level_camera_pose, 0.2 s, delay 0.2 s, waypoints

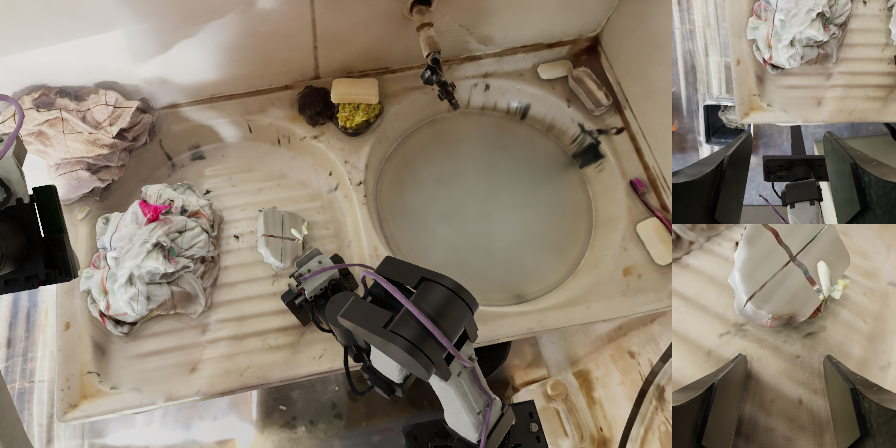R -50 954 315, -56 30 77, 78 -12 61, 61. L -332 630 221, -8 87 48, 98 -1 18, 57. Camera 946, 0 92 40, 100 0 0
R488738329444530577578488561061 L417658305492587548598499518057

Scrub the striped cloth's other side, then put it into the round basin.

R490723321451531581585496553062 L417658305492587548598499518058
